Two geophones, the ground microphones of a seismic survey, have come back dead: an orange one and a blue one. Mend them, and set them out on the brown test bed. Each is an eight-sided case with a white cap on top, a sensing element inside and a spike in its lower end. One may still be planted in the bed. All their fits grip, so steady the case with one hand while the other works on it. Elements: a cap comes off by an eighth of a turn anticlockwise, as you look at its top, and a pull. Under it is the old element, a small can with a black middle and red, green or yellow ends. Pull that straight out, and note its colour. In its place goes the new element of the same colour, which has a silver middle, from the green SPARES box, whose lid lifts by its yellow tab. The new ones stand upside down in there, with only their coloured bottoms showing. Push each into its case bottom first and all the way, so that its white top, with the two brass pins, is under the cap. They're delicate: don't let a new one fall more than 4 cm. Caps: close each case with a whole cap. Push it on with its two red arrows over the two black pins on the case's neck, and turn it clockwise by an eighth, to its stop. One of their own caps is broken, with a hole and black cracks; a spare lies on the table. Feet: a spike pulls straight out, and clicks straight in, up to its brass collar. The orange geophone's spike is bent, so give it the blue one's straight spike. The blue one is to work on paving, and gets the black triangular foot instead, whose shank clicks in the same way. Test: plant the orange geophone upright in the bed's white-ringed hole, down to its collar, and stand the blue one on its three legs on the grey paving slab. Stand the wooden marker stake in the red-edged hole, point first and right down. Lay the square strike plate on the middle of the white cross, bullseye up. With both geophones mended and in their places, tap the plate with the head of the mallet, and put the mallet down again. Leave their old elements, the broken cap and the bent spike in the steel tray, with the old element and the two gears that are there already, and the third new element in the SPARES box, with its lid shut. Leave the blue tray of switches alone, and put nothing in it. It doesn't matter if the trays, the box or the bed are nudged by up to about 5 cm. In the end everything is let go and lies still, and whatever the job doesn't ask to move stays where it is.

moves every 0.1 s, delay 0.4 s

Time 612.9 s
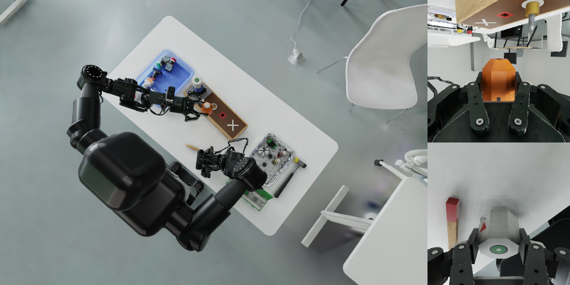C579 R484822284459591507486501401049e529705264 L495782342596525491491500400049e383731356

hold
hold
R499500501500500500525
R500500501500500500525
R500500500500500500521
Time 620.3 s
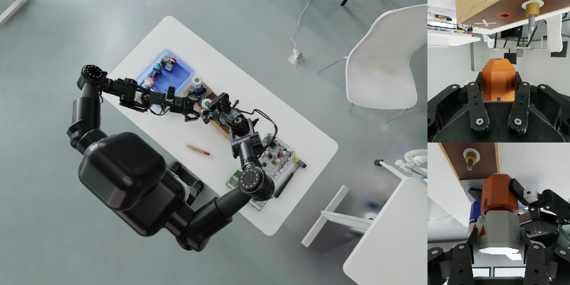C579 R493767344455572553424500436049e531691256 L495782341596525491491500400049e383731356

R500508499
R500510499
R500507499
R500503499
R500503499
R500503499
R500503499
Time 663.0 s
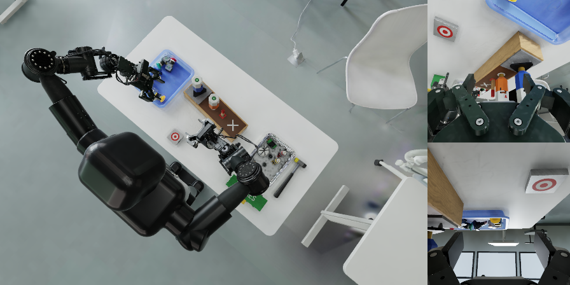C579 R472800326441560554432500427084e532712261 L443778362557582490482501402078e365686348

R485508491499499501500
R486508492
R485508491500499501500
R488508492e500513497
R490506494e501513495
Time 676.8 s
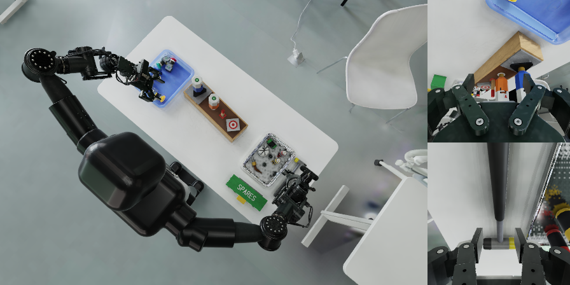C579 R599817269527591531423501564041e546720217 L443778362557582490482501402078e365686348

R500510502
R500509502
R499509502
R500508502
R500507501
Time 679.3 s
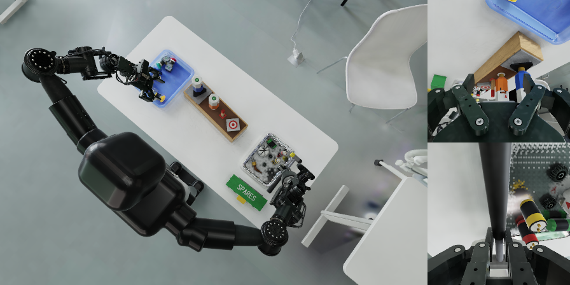C579 R587811278518587546428480566016e546716212 L443778362557582490482501402078e365686348

R478488514510504506490
R474486516512504507490
R477487514510503507490
R477488514510503507490
R475485517512504507490
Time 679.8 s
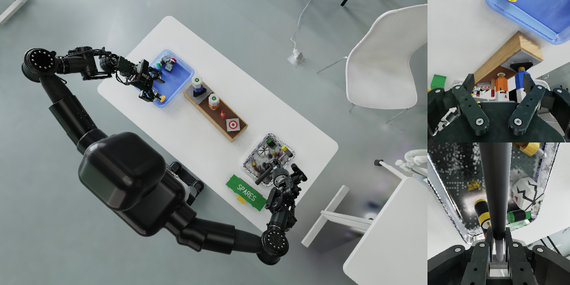C579 R575806286511580559436460565016e545715206 L443778362557582490482501402078e365686348

R475487515510503506490
R476488514510503506490
R474486517511504508490
R476488515510503507490
R475488515510503507490
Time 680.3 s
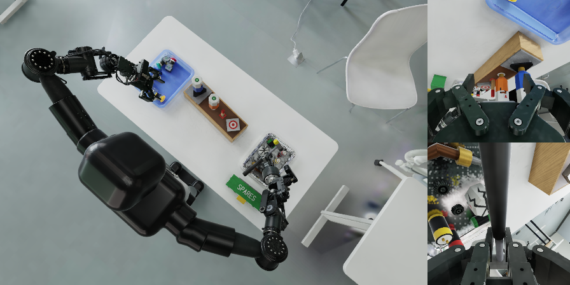C579 R561800294505568573446441559016e544716202 L443778362557582490482501402078e365686348

R472487517511503508490
R474488516510502507490
R474489516510503507490e497516499
R471488518512504508490e496520500
R472491515510503507490
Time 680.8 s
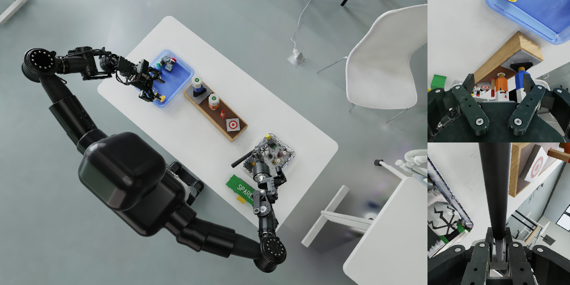C579 R549794301502554584458424550016e543719200 L443778362557582490482501402078e365686348

R473492515510503507490
R471489518512503508490
R472491516510502508490
R473492516510503508490
R471492518512504508490
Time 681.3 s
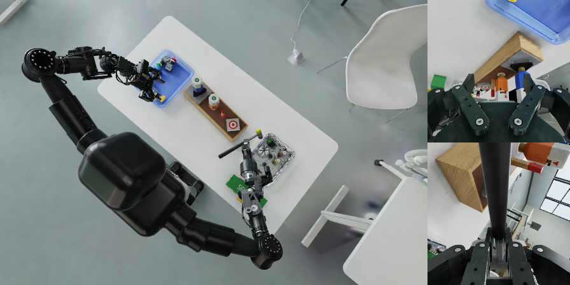C579 R536790309502538592471412537016e542727201 L443778362557582490482501402078e365686348

R472494515511502508490
R474496515510503507490
R477497515510504507490
R475497515509502507490e479533505
R485498510506502504490e482524500
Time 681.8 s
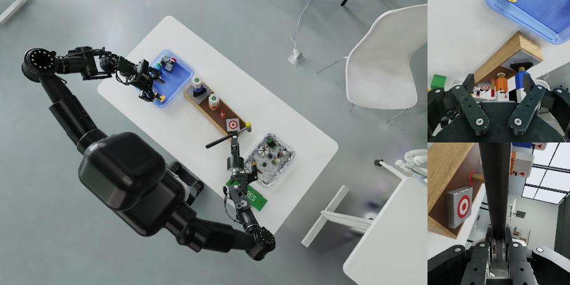C579 R522786317502520598485403520016e538739205 L443778362557582490482501402078e365686348

R490504506504502504490
R492506506504501503490
R492505506504501502490
R493503505504501502490e483517499
R494503505503501502490e482516496
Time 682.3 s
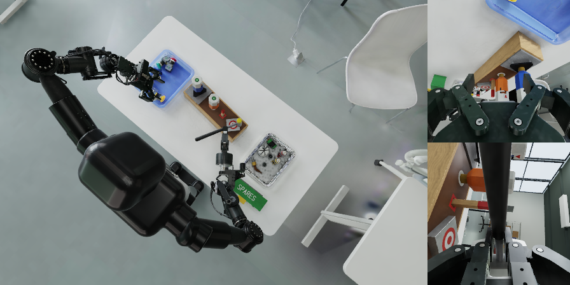C579 R513786322506508600494400508016e530752208 L443778362557582490482501402078e365686348

R496505503502502502490
R496504503
R496501504502501501490
R496500504502501501490e487510499
R498499503e489508497
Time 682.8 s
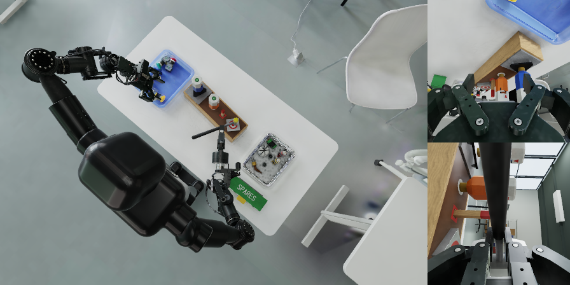C579 R510790324507503600498400503016e524759208 L443778362557582490482501402078e365686348

hold
hold
R501498501
R501498501
hold
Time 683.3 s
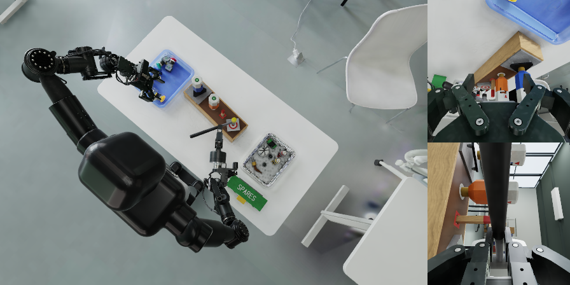C579 R508791326508501600499400501016e519763209 L443778362557582490482501402078e365686348

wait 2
R500514500
R500529500
R500538499
R498523500e483511504
R498508500e490506499
R500483498
R500461498
R501458498
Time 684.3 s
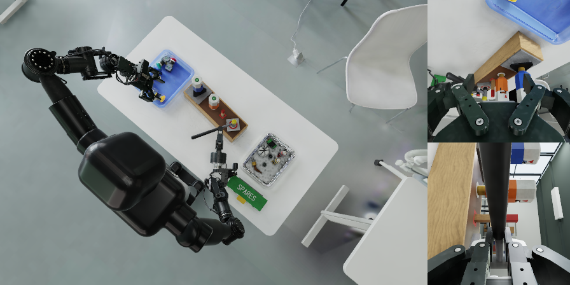C579 R508800326507500600498400500016e516765210 L443778362557582490482501402078e365686348

R502469498e506493489
R502487498e500498493
R501497499
R500502499
hold
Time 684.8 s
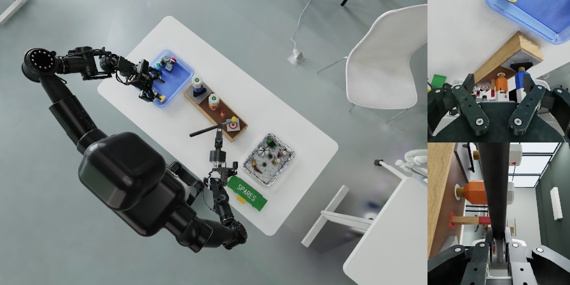C579 R508786326508501600499400501016e518763207 L443778362557582490482501402078e365686348

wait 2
R513501492495498497490
R526502484490496493490
R529499485491497492490
R528499486490497492490
R530501484488496492490
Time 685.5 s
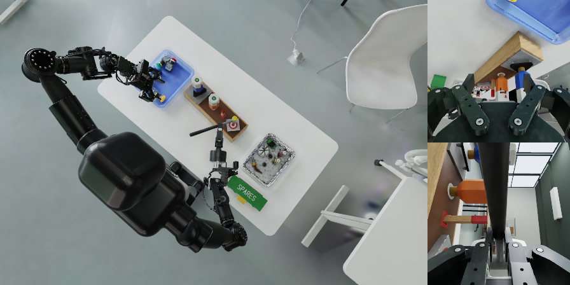C579 R509786325506504600499400504016e520760204 L443778362557582490482501402078e365686348

R528500486490497492490
R528502485491497492490
R529504483489496492490
R529504486490498492490
R529505486491497492490
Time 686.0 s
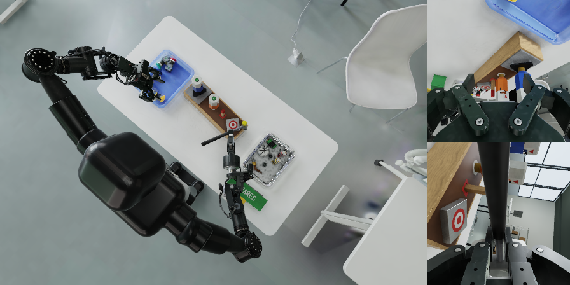C579 R523787317502523597484404523016e531747198 L443778362557582490482501402078e365686348

R530508484489496492490
R531507485490498492490
R529506486490498492490
R530510484488497492490
R529509485490497492490
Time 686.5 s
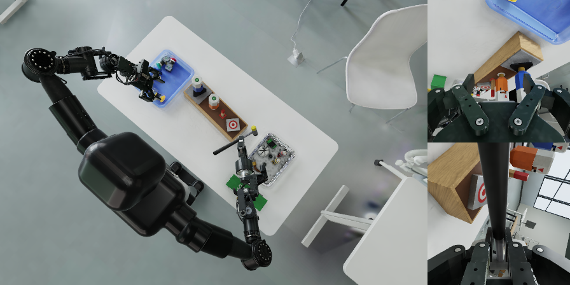C579 R536791309499541591470413538016e536736195 L443778362557582490482501402078e365686348

R529508485490497492490
R531511483489497492490
R530509486491498493490
R529509486490498493490
R530511484488497492490
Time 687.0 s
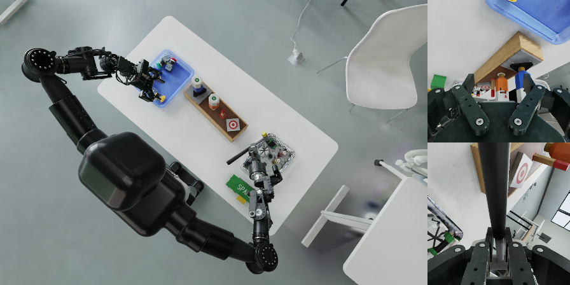C579 R549795301499557582457426551016e539728195 L443778362557582490482501402078e365686348

R529509486490497492490
R529509486491497493490
R529511485489497492490
R527509487490497493490
R526509488491497493490
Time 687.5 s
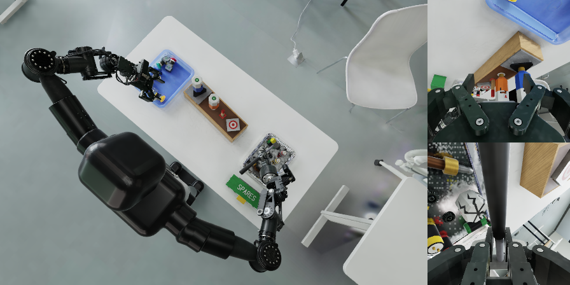C579 R563801293504572570445443561015e541725197 L443778362557582490482501402078e365686348

R530511486490497492490
R526510487491497494490
R526509488491497494490
R528510486489497492490
R526509488490498493490
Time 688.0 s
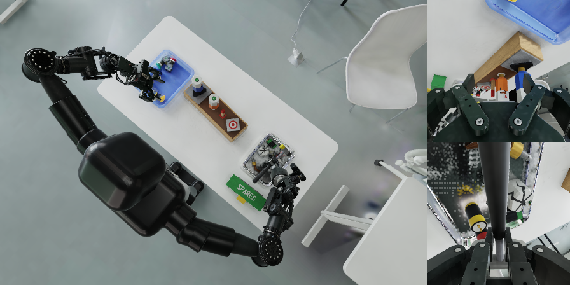C579 R577807284510583555434464566015e543724202 L443778362557582490482501402078e365686348

R525509488491497494490
R527511487490496493490
R526510487490497493490
R513505496495499497490
R507509499498500499490
